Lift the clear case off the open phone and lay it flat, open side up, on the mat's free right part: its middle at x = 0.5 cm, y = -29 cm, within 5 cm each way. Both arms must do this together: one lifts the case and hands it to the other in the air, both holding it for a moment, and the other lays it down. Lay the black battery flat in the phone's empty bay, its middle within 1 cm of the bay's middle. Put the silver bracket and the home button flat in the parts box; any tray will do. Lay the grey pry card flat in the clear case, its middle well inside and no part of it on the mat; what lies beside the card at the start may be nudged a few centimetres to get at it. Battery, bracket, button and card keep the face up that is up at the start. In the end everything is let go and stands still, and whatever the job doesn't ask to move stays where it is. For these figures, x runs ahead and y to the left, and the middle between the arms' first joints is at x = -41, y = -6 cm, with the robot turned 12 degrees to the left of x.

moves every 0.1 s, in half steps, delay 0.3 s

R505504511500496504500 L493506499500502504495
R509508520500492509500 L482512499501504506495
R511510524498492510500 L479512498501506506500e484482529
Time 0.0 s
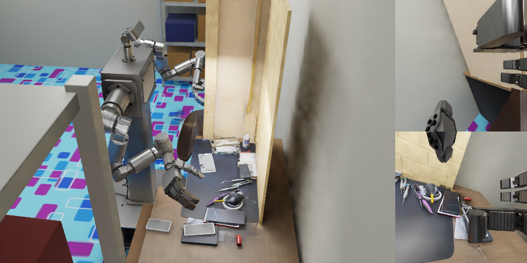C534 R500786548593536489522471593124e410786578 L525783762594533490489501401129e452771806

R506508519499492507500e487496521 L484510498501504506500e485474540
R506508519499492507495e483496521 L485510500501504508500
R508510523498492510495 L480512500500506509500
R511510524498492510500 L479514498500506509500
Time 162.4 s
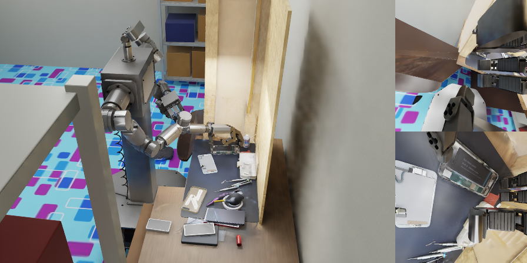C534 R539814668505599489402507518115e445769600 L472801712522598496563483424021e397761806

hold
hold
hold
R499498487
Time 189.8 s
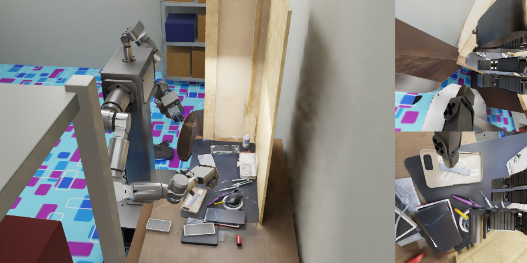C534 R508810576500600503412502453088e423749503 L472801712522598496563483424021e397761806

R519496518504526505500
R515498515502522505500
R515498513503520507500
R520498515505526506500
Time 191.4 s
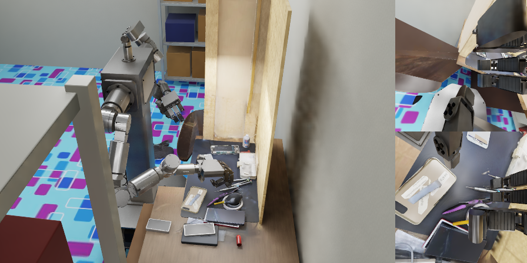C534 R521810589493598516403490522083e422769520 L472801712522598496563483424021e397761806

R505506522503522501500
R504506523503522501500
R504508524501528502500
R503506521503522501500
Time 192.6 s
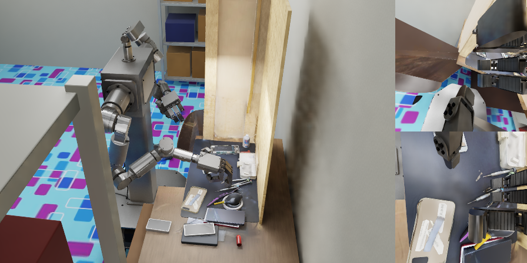C534 R524815601501598520425488565083e414786568 L472801712522598496563483424021e397761806

R502504510501512502500
R501500506501506502500
R501502506500506500500
R502502505500510500500
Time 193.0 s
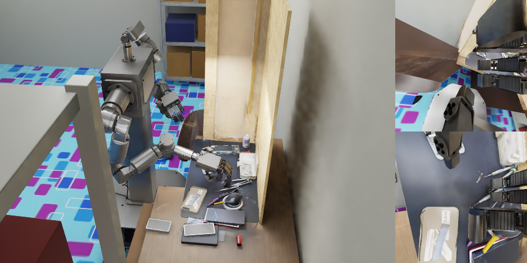C534 R524816604503598521433487573083e414786577 L472801712522598496563483424021e397761806

R501502506500508500500
R501502506500508500500
R502502505500508500500
R502502505500506500500
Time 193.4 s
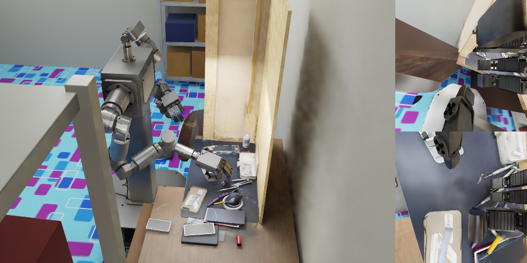C534 R524817605504598521437486576083e415785581 L472801712522598496563483424021e397761806

R500502504500506500500
R500502504
R502502504500504500500
R502502504500506500500
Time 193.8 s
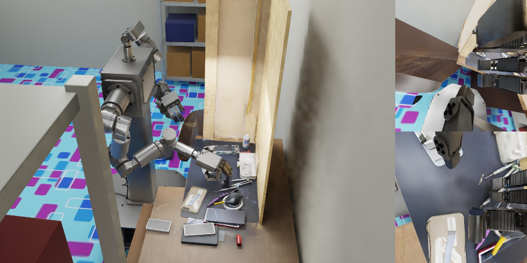C534 R524818607505598520441486580083e416784586 L472801712522598496563483424021e397761806

R502500504
R500500504500504500500
R500500504500506500500
R502500504
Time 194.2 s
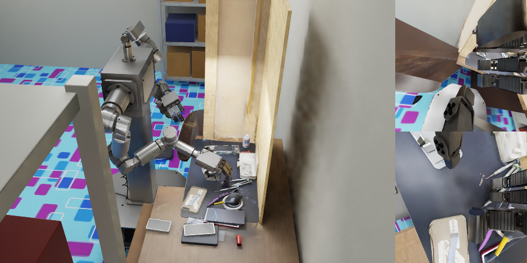C534 R525818608506598520444486582083e417783588 L472801712522598496563483424021e397761806

R502502504500504500500
R502502504500506500500
R502500504500506500500
R499500503
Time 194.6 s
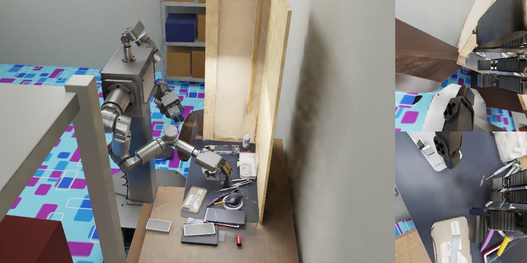C534 R525818609506598520447486583083e418782591 L472801712522598496563483424021e397761806

hold
hold
hold
hold
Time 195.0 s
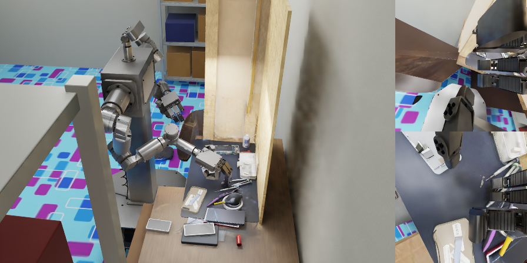C534 R525818610507598520449486585083e419782593 L472801712522598496563483424021e397761806

R500502500
R500504500
R503504501
R501506502
R500506500
R500504500
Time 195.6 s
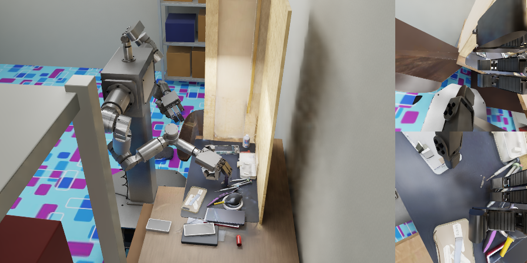C534 R525819610507598520449486585083e419782593 L472801712522598496563483424021e397761806

R500504500e511502491
R500504500e511502491
R502504499
R503504501
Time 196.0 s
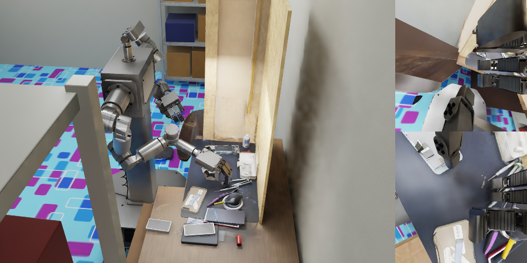C534 R525820610507598520449486585083e419782592 L472801712522598496563483424021e397761806

R501506502
R501504502
R500504500
R500504500
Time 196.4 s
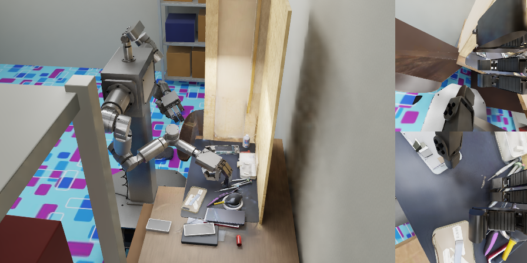C534 R525820610507598520449486585083e420782591 L472801712522598496563483424021e397761806

R500504500
R500504500
R500506500
R500506500
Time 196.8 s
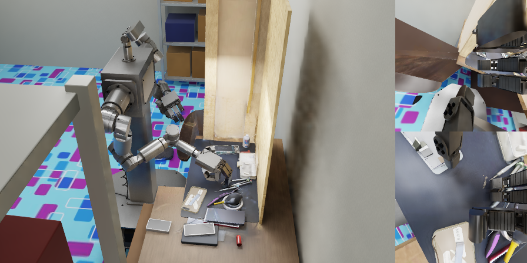C534 R525821611507598520449486585083e420782591 L472801712522598496563483424021e397761806

hold
R500504500
R500500500
R500500500
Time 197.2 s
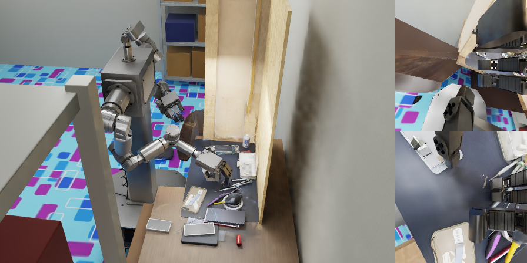C534 R526822610507598520449486585083e421782591 L472801712522598496563483424021e397761806

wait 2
R493500503499498503500
R487502506498498505500
R491504504
R490502502500496500500
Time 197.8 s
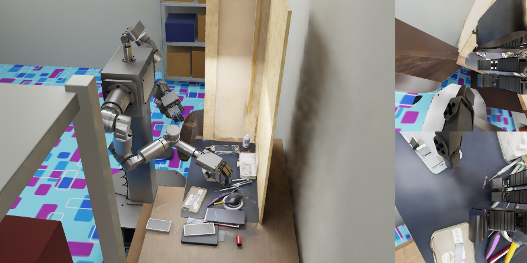C534 R526822610507598520449486585083e421782591 L472801712522598496563483424021e397761806

R487500501500494500500
R489502500499494503500
R494502501
R494502501
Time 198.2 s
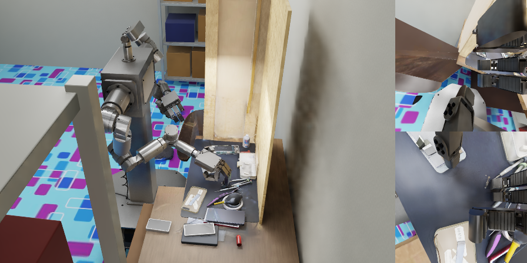C534 R524821611506598519447486584085e419782591 L472801712522598496563483424021e397761806

R491502500500496500500
R491502500
R491504500500496500500
R494502501
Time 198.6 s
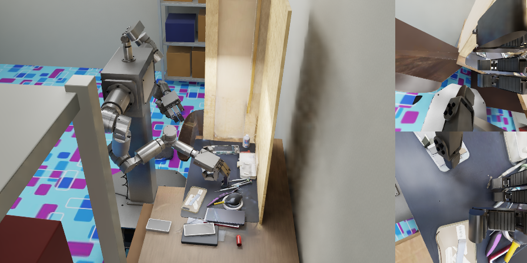C534 R522821611504598519445486582085e417783589 L472801712522598496563483424021e397761806

R496502500
R496502500500496500500
R493502499
R493502499e484498507
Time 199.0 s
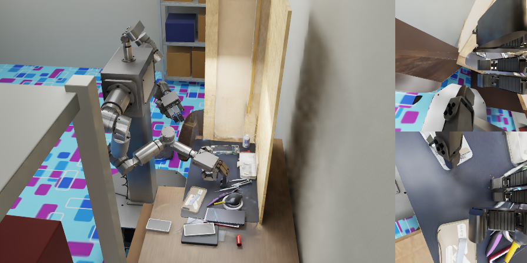C534 R521821611504598519443486581085e415783588 L472801712522598496563483424021e397761806

R494502501501498502500e484498509
R494502501
R496502500500498500500
R496502500500496500500
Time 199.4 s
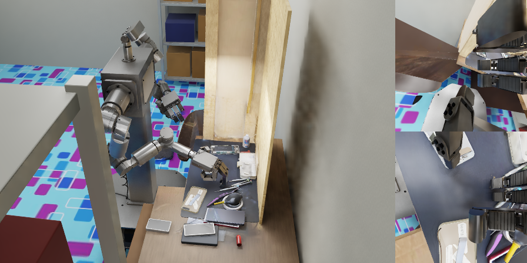C534 R520822611504598519441487580085e414784587 L472801712522598496563483424021e397761806

R493502499
R493502499500498500500
R496502500
R496502500498496501500
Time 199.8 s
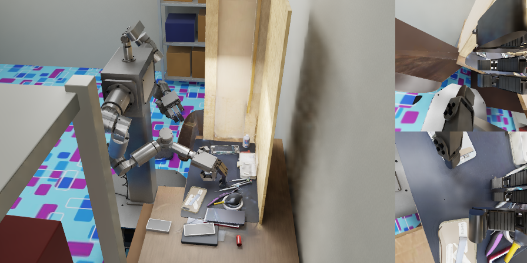C534 R519821611504598520440486579085e412784586 L472801712522598496563483424021e397761806

R496502500
R497502499e489498509
Re490496511
hold
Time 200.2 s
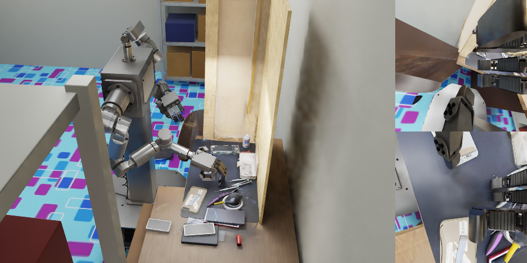C534 R518821611503598519438487577085e411784585 L472801712522598496563483424021e397761806

hold
R500500500
hold
hold
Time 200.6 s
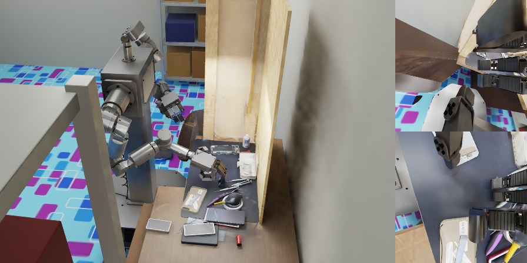C534 R518821611503598519438487577085e410784587 L472801712522598496563483424021e397761806

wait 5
R505492502500502500500
R511484506501504497500
R515490509500506496500
R517496510500506496500
R516500511501506497500
R515498509501506497500
R514498507501506497500
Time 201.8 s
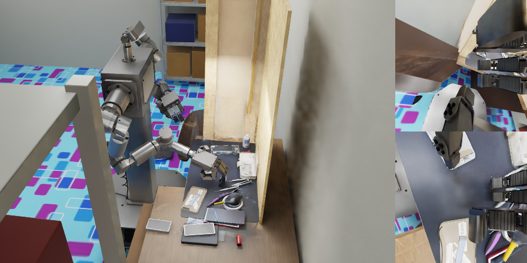C534 R520820612505598519440487579084e412783589 L472801712522598496563483424021e397761806

R511498506
R511500504499504498500
R511500504
R509498505499502498500
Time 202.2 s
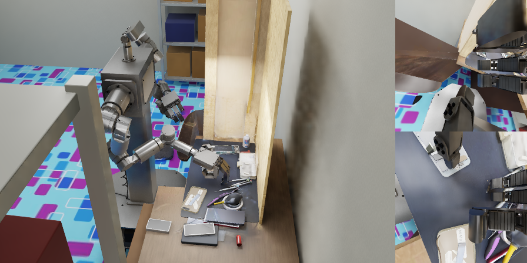C534 R523820614507598520443488581084e415782593 L472801712522598496563483424021e397761806

R503500503
R503500503502502499500
R506500504502504499500
R508500503e518500496
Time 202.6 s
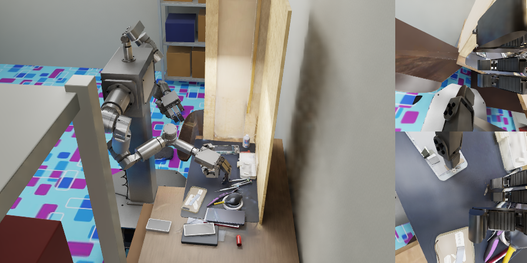C534 R525820615509598520445488583084e417781594 L472801712522598496563483424021e397761806

R506500504e518502492
R505498502499502498500
R505500502
R505500502
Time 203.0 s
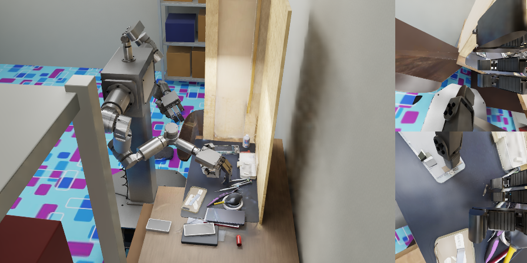C534 R526820616510597520447488584084e419781595 L472801712522598496563483424021e397761806

R503500503499502498500
R503500503
R504498500500502500500e513500494
R505498502e515500493
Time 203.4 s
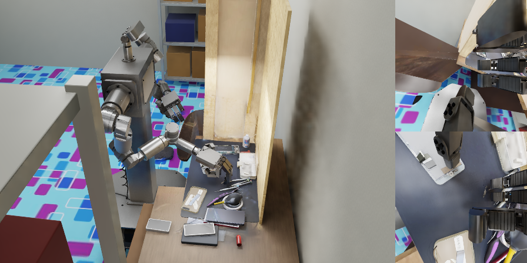C534 R527820616510597520447489584084e421780595 L472801712522598496563483424021e397761806

R503500503501502497500
R503500503
R504500500
R505500502
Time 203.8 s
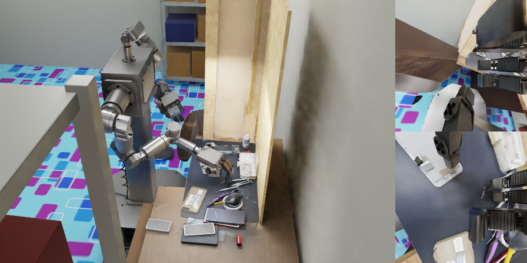C534 R528820617511597520449489585084e423780595 L472801712522598496563483424021e397761806

R503500503500502500500
hold
Re507502492
Re507502492
